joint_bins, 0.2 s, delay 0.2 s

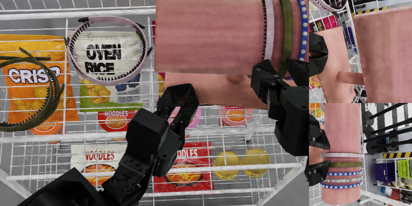R joints -24 -46 34 -128 -99 38 -74, 503 -150 218, 77 4 -64, 2 -100 -5, 24. L joints -26 20 -68 -73 40 -4 21, 557 -46 17, 83 -46 -32, -48 -87 0, 0. Camera 230 19 772, 37 -1 -93, -2 -100 0

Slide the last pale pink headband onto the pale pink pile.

126 132 131 137 135 129 134 68 128 128 128 128 128 128 128 0
